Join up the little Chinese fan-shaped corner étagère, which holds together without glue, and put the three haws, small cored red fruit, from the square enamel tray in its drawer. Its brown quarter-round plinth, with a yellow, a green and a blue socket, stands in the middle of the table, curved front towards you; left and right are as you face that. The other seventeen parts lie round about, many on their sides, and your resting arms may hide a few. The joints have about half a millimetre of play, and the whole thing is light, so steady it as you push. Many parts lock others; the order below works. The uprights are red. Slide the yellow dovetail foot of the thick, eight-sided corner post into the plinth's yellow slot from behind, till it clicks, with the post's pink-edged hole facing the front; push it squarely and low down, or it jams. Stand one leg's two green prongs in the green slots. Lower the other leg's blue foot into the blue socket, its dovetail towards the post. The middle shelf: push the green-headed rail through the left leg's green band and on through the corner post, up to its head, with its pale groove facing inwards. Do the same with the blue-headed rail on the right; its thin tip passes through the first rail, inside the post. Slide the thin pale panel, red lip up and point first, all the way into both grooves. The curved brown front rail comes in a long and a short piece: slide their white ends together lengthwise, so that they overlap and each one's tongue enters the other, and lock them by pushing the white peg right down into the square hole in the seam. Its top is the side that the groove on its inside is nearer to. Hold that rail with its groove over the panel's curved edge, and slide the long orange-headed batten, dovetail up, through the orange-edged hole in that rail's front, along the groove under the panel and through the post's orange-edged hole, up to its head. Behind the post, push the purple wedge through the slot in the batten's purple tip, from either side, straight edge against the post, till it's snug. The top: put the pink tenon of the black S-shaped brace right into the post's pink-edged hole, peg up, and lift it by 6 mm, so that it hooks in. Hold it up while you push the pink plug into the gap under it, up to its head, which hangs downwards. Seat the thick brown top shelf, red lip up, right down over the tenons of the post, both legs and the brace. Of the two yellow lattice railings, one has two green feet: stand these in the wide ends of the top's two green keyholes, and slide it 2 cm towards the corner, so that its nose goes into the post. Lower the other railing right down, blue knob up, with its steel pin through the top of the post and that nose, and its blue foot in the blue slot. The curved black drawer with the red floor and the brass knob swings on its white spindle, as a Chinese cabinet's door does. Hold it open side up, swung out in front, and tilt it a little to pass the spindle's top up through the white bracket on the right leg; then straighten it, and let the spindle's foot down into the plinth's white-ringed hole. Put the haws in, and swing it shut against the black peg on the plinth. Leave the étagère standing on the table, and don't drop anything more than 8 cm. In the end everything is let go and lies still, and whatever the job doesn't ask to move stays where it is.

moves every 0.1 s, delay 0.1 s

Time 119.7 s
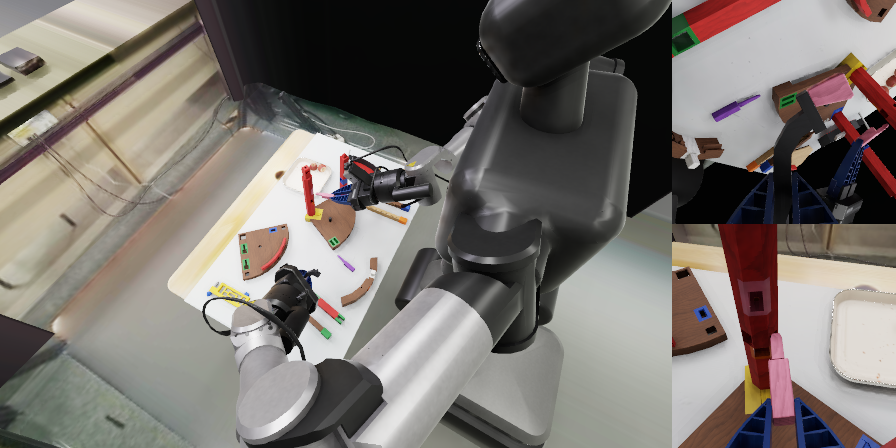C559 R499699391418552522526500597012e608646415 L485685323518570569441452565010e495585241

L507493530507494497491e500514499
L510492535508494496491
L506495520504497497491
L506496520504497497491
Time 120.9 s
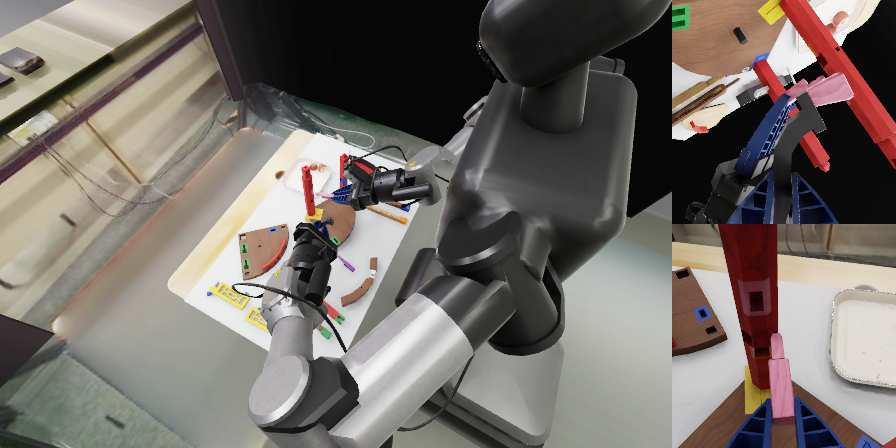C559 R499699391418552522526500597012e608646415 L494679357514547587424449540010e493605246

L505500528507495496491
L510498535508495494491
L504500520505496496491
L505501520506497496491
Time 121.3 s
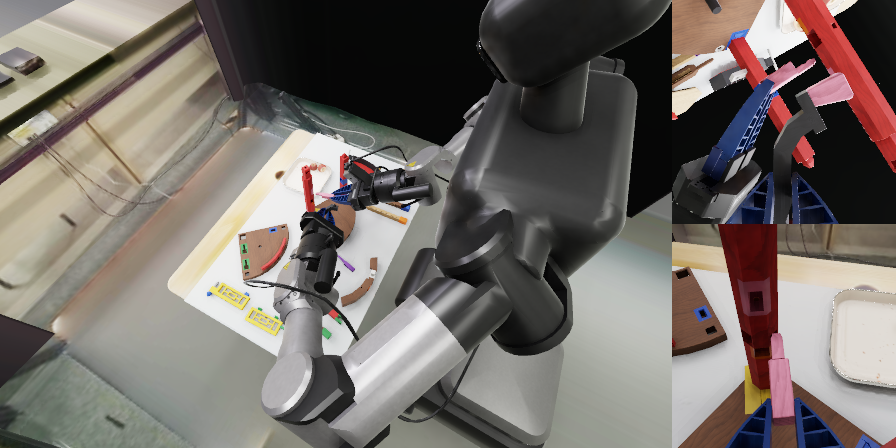C559 R499699391418552522526499597012e608646415 L497679368511538592419450531010e495615250

L505503526507496495491
L509501530508496494491
L504501521505496496491
L503502516504497496492
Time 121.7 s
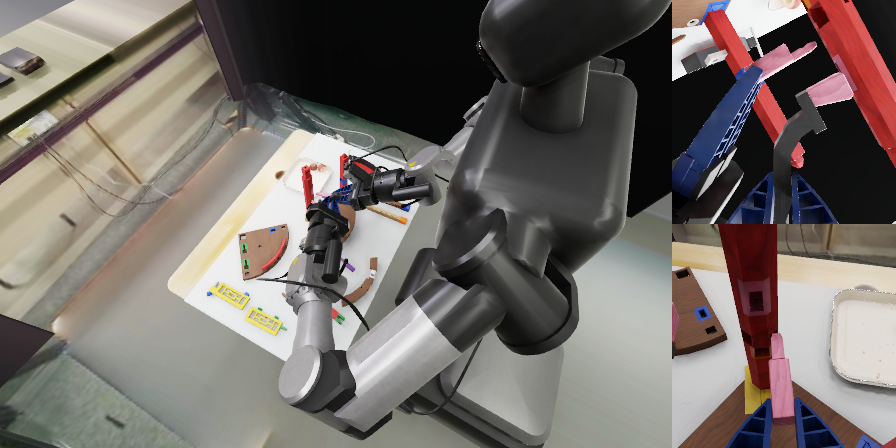C559 R499699391418552522526499597012e608646415 L500679378509529595414453523010e499626254

L502503514505497497491
L503502513504498497492
L501502510503498498491
L500501508503498499491
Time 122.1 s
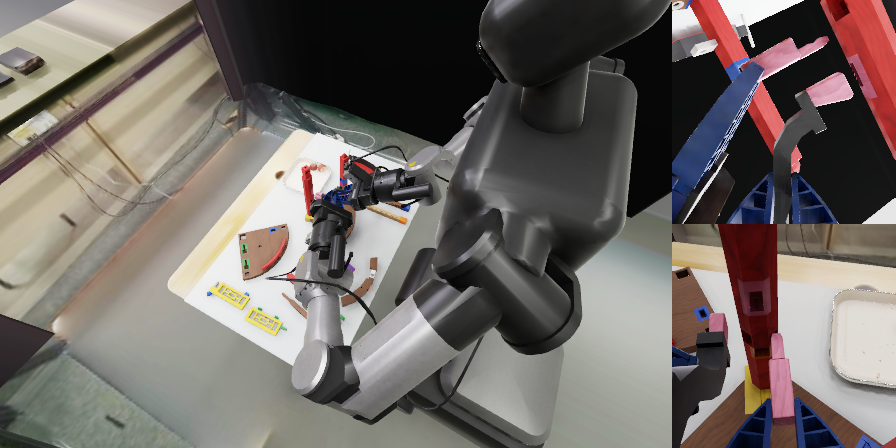C559 R499699391418552522526499597012e608646415 L501680384508523597412456517010e502633258

L500501504
L499501503
L497500505
L497500506
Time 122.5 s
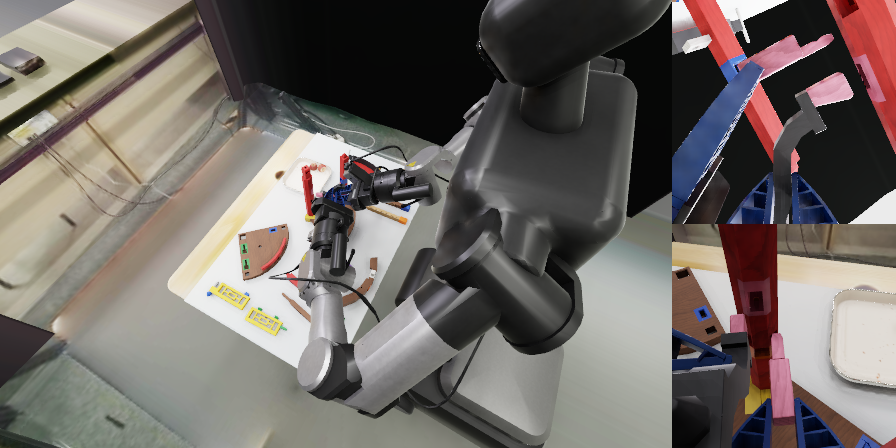C559 R499699391418552522526499597012e608646415 L502680386507521598411457515010e504636259

L498500506
L498501505
L498500502
L498500500
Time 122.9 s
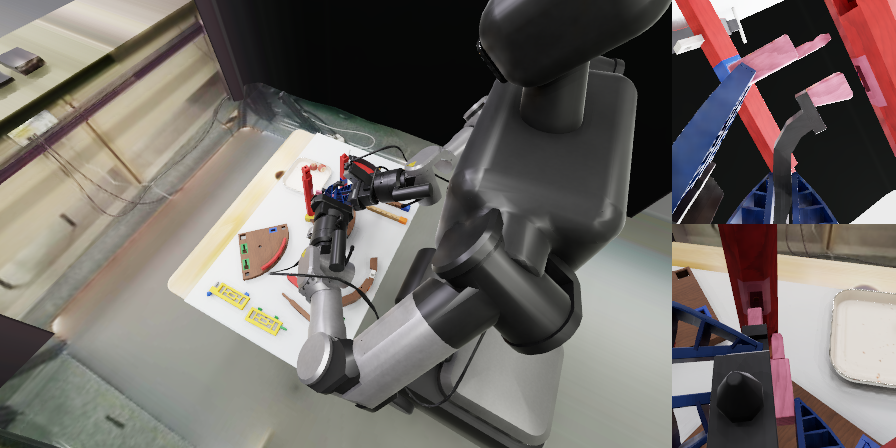C559 R499699391418552522526499597012e608646415 L501680388507521598411457515010e504636261

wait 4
L497500500501499501491
L496500502501499503491
L496500502
L495500501
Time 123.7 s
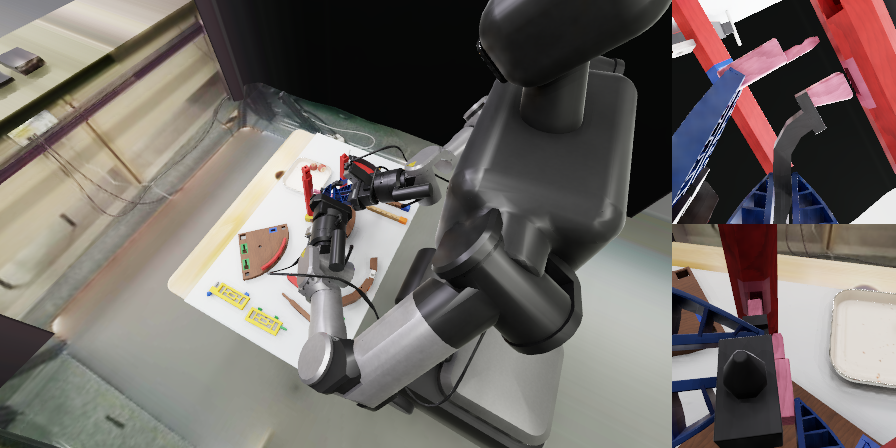C559 R499699391418552522526499597012e608646415 L500680389505520598412454514010e504637262

L494500501
L495500501
L498500500
hold
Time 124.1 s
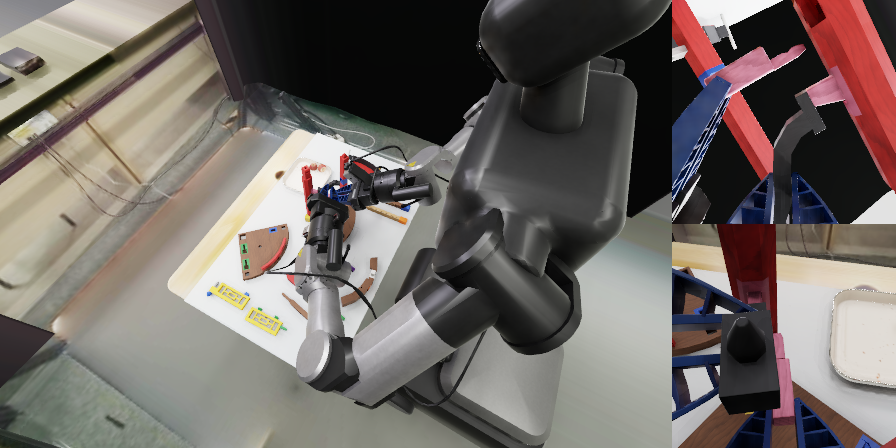C559 R499699391418552522526499597012e608646415 L498680389505520598412454514010e503636262

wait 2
L497500500
L494500501
L492500501
L493500501
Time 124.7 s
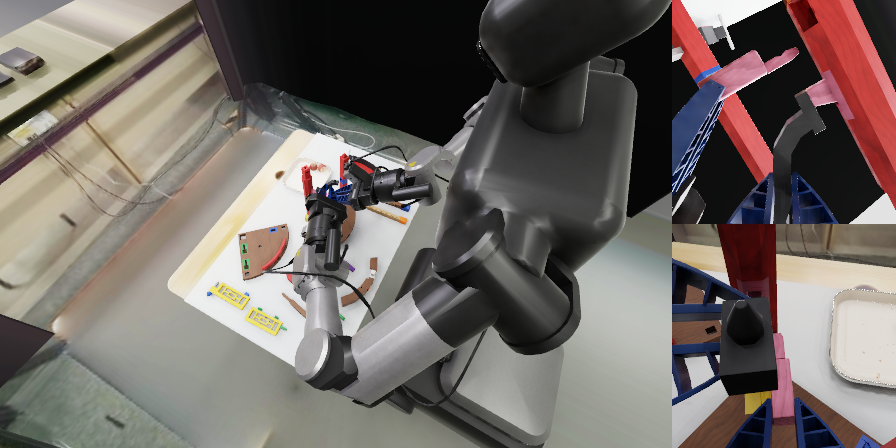C559 R499699391418552522526499597012e608646415 L497680389505520598412454514010e502636263

L494500501
L494501501
L495501500
L497501500
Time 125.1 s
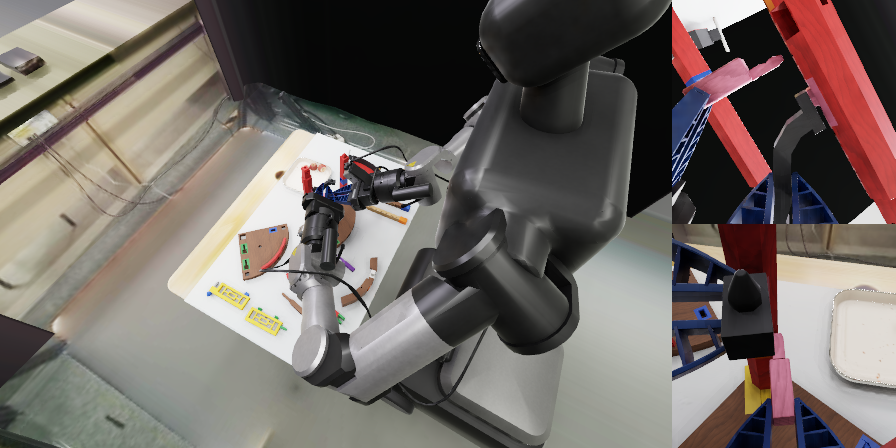C559 R499699391418552522526499597012e608646415 L495680390505520598412454514010e501635264

hold
hold
hold
R502495498500499500490 L499499500
R503491497500498501490 L499498500
